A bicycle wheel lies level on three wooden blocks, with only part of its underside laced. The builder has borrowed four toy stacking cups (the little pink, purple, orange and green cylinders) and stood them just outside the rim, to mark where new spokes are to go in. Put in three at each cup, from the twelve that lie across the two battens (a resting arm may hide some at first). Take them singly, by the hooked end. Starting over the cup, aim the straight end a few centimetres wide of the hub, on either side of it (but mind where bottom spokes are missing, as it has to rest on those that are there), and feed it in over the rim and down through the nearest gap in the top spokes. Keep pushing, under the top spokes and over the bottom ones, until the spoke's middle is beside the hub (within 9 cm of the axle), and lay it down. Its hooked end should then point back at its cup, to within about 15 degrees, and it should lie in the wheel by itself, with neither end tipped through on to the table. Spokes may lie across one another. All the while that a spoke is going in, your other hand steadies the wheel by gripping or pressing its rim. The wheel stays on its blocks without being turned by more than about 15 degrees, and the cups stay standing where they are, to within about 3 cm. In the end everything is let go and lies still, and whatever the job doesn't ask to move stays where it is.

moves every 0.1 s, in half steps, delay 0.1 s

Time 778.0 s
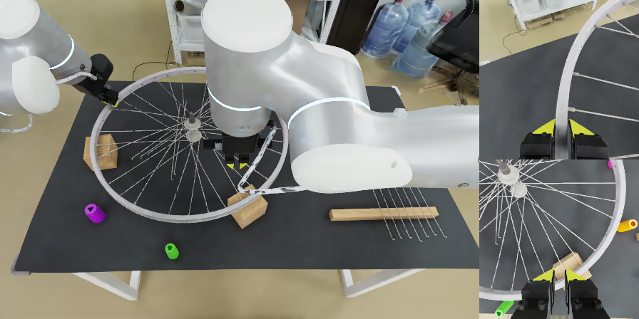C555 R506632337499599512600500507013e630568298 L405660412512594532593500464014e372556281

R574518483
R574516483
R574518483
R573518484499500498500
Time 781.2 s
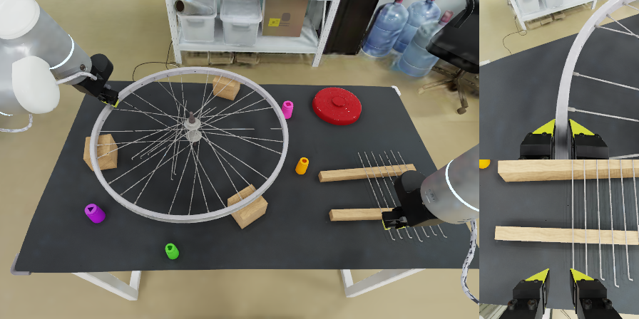C555 R602661315499599511600500510024e666543214 L405660412512594532593500464014e372556281

R521508492
R516506492
R514506493
R513508494
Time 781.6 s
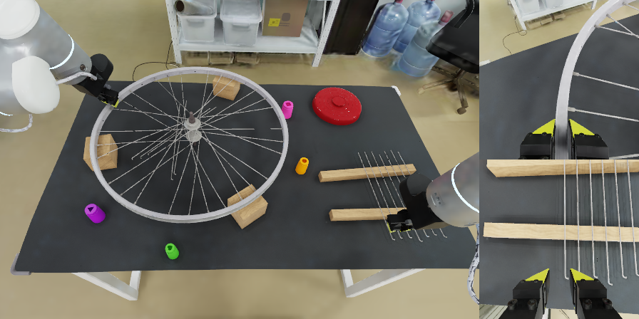C555 R605662314499599510600500509024e664541212 L405660412512594532593500464014e372556281

R513506494
R513506494
R509504496
R504502496
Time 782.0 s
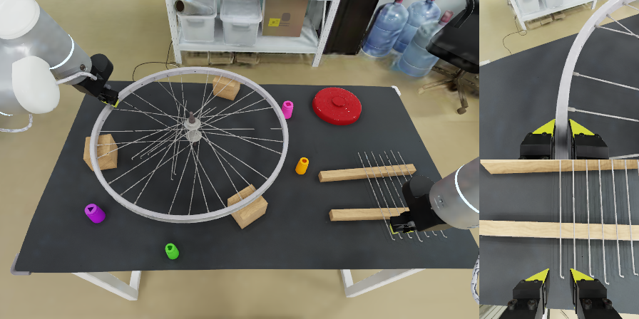C555 R607663314499599510600500509024e663540212 L405660412512594532593500464014e372556281

hold
hold
R501516502500500500487
R501530506500500500487
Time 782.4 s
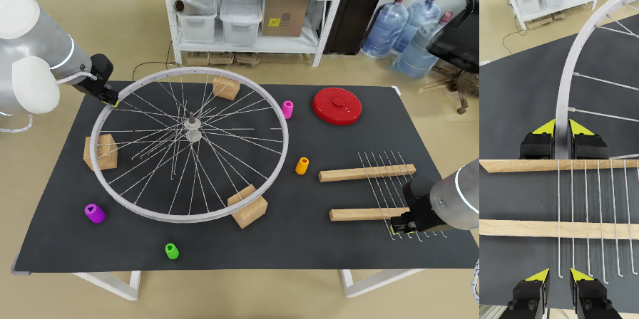C555 R607664314500599511600499509019e664541212 L405660412512594532593500464014e372556281

R499534503499500503492
R500530500
R500526500
R499522498
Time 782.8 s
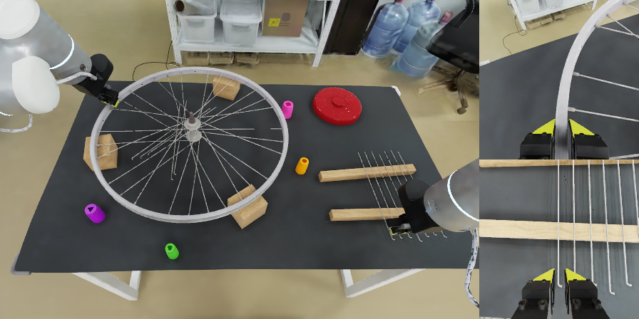C555 R607669315499599511600500510011e668545215 L405660412512594532593500464014e372556281

R499518498
R500514500
R500514500
R500510500
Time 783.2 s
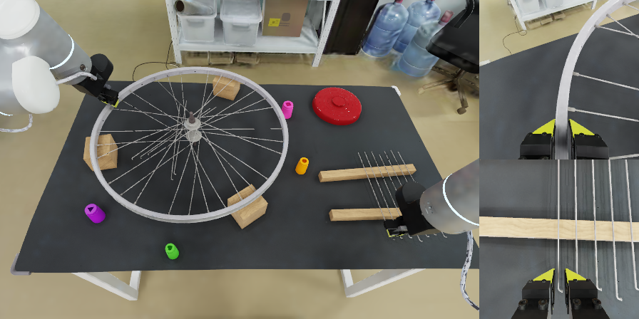C555 R607672315499599511600500510011e670547217 L405660412512594532593500464014e372556281

R499508498
R500502500500500500489
R500498500500500500489e505508497
Re505508497
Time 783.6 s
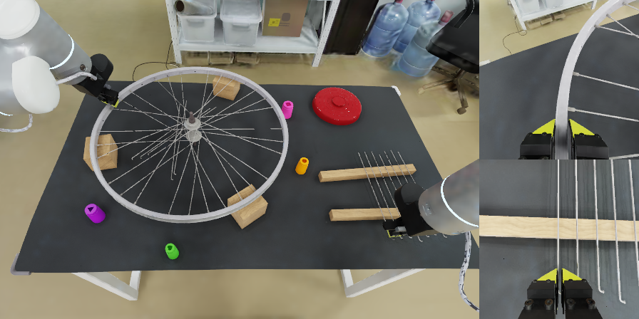C555 R607673315499599511600500510004e670548217 L405660412512594532593500464014e372556281

hold
hold
hold
R500486500
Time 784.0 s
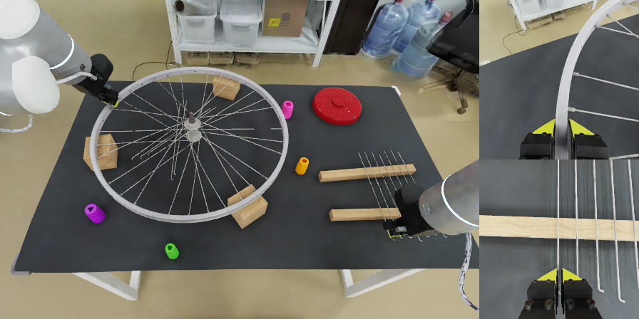C555 R607673315499599511600500510004e670548216 L405660412512594532593500464014e372556281

R498472501
R494454501
R487444502
R455430495
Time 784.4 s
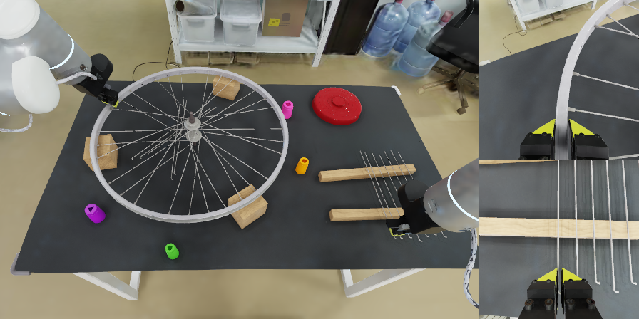C555 R606666314498600509600501509004e667545214 L405660412512594532593500464014e372556281

R424418491
R400412492504496498497
R394412492504496498497e531534522
R388410495504494500497
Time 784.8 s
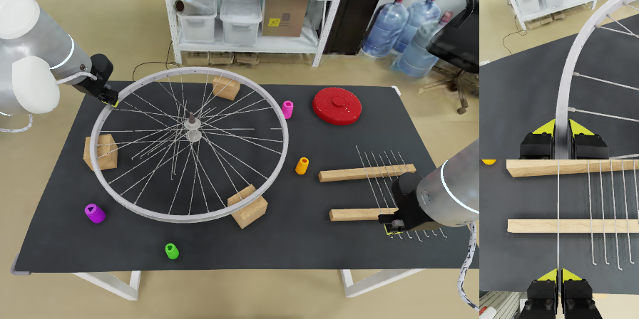C555 R592653310501600507600498505004e667545215 L405660412512594532593500464014e372556281

R384410495505492502497
R379412495505492502497
R378416493505492502497
R387442493504490504497
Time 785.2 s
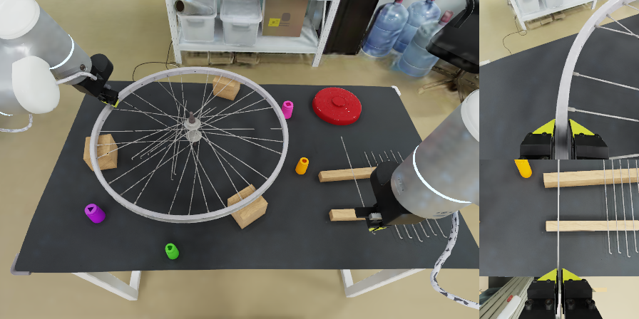C555 R573639307504600507600496505004e674555230 L405660412512594532593500464014e372556281

R401468493504492503497
R416492488
R417500485498494501497
R419504485
